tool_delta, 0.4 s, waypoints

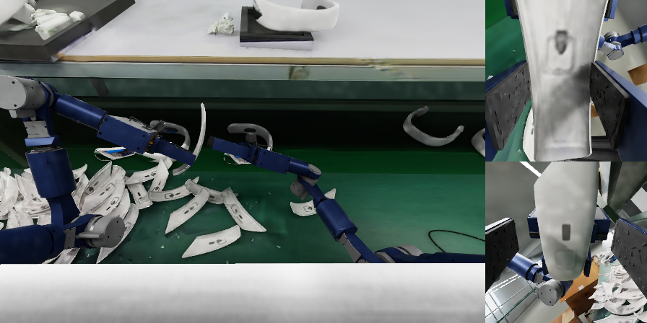R -66 379 360, -91 -42 -2, -30 62 73, 72. L -130 391 325, 86 49 -11, 27 -64 -72, 43. Base. Head 0 51. Camera 676, 0 78 62, 100 0 0

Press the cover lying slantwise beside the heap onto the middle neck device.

R497501530500500500459 L500500501500500500457 B500500500 E500499
